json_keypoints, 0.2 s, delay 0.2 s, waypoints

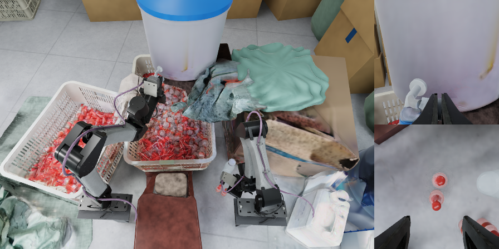R 136 -241 170, 15 34 -93, 91 -41 -1, 48. L 445 115 643, 95 -28 16, -29 -96 0, 3. Camera -164 -1 1324, 50 0 -86, 3 -100 2
{"right": {"points": [118.5, -282.3, 281.4, 105.1, -227.3, 170.2, 167.0, -255.1, 169.7]}, "left": {"points": [331.7, 149.1, 623.5, 441.8, 104.0, 642.7, 448.5, 126.2, 642.8]}}

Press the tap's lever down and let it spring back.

{"right": {"points": [117.4, -282.8, 281.0, 105.2, -227.3, 170.0, 166.8, -255.1, 169.9]}, "left": {"points": [294.1, 160.7, 668.9, 395.9, 88.8, 690.3, 418.8, 165.5, 690.0]}}
